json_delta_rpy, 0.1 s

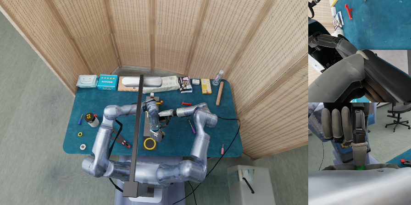R 300 -71 219, -87 35 -34, 43 88 -20, 15, tips -8 104 113, -23 115 143, -29 85 92, -45 83 82, -60 78 70. L 297 -68 223, 73 -22 -65, -63 14 -76, 15, tips -3 95 110, 16 109 141, 19 65 66, 34 65 59, 50 71 53. Camera -83 -48 1322, 46 2 -89, 5 -100 0

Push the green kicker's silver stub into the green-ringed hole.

{"right": {"grip": 0.40, "index": {"index_x": 0.0, "index_y": 1.0, "index_z": 0.4}}, "left": {"grip": 0.00}}
